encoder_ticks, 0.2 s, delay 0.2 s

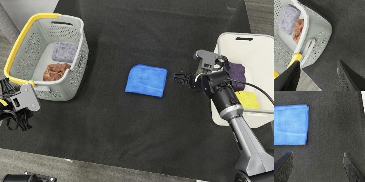R joints 23 91 -84 -7 55 28, 409 -205 227, 50 12 -86, -7 -98 -18, 71. L joints 11 52 -55 -8 59 72, 248 324 272, 59 -5 -81, -73 -46 -51, 51. Camera -15 -58 922, 46 6 -89, 12 -99 0
2312,3082,1089,1967,2668,2369,71,2172,2645,1426,1956,2724,2864,51

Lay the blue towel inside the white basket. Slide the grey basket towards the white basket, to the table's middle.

2339,3211,1009,1951,2637,2409,70,2182,2755,1366,1943,2715,2982,50
